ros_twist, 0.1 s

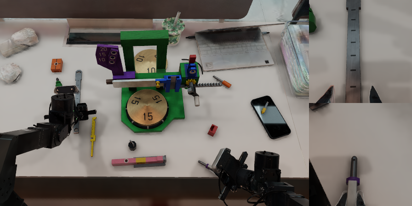R 251 -182 19, 35 67 -66, 88 -47 -1, 9. L 417 317 29, 70 15 -70, 21 -98 0, 33. Camera 17 -5 862, 48 4 -88, 11 -99 1

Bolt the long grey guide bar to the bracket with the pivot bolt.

right_twist: {linear: {x: 0.000, y: 0.000, z: 0.000}, angular: {x: 0.00, y: 0.00, z: 0.00}}
right_gripper: {position: 0.000}
left_twist: {linear: {x: 0.040, y: 0.008, z: -0.041}, angular: {x: 0.00, y: 0.00, z: 0.00}}
left_gripper: {position: 0.034}
